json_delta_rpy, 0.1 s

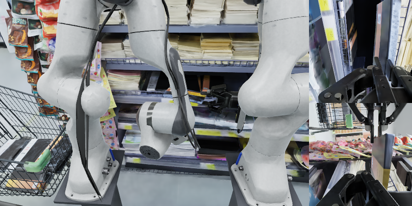R 276 -122 142, 7 100 3, 8 -4 100, 46. L 249 -33 143, 95 -31 -9, 9 -3 100, 13. Camera -525 -3 700, 80 9 -59, 8 -100 -5

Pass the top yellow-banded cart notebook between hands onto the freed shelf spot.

{"right": {"grip": 0.53}, "left": {"grip": 0.00}}
